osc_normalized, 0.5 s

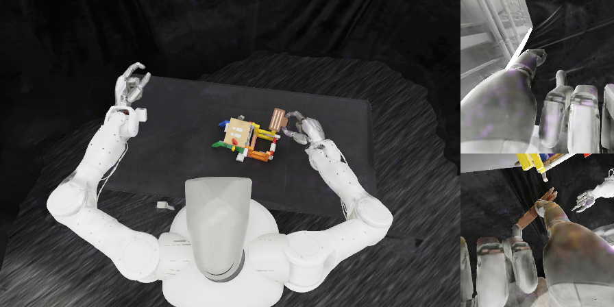R 525 -247 170, 41 78 -47, -91 28 -32, 37, tips -47 -73 200, -46 -121 201, -24 -78 98, -3 -82 92, 18 -87 80. L 630 297 384, 60 -79 15, 80 57 -19, 32, tips -46 73 197, -45 112 197, -25 75 101, -5 78 96, 15 80 86. Camera 42 -27 1288, 30 1 -96, 2 -100 -1

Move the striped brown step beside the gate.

[-0.076, -0.117, -0.119, 0.002, 0.095, -0.040, 1.00, 0.000, 0.000, 0.000, 0.000, 0.000, 0.000, 0.000, 0.000, 0.000, 0.000, 0.000, 0.000, 0.000, 0.000, 0.000, 0.000, 0.000, 0.000, 0.000, 0.000, 0.000, 0.29, 0.000, 0.000, 0.000, 0.000, 0.000, 0.000, 0.000, 0.000, 0.000, 0.000, 0.000, 0.000, 0.000, 0.000, 0.000]
